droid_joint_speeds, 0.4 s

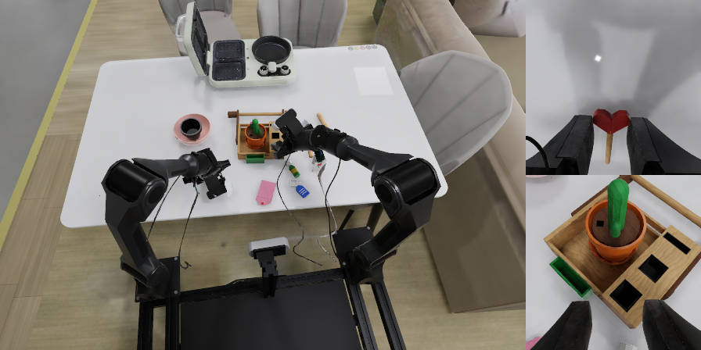R joints 25 91 -54 41 17 -53, 364 -86 122, 53 44 -73, 65 -76 2, 33. L joints -32 104 -51 36 33 95, 321 161 15, 36 15 -92, -39 92 0, 22. Camera -188 3 885, 50 -3 -87, -7 -100 -1

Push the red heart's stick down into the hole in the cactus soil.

[0.01, 0.05, -0.03, 0.04, 0.00, -0.06, 0.61, 0.00, 0.00, 0.00, 0.00, 0.00, 0.00, 0.82]
